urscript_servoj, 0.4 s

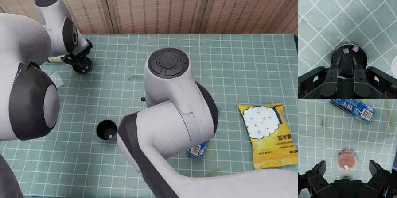R joints 12 -21 19 -153 10 133 65, 335 -46 203, 0 0 -100, -100 -6 0, 85. L joints -8 36 12 -106 -11 140 100, 638 290 43, -2 0 -100, -71 70 1, 21. Camera 141 -27 850, 37 3 -93, 2 -100 -3
servoj([0.2167, -0.3619, 0.3366, -2.6779, 0.1666, 2.3243, 1.1411]) # right
rq_move(0) # right
servoj([-0.1361, 0.6327, 0.2121, -1.8465, -0.1944, 2.4424, 1.7473]) # left
rq_move(191) # left

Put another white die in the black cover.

servoj([-0.1320, 0.6515, 0.2047, -1.8560, -0.2027, 2.4861, 1.7505]) # left
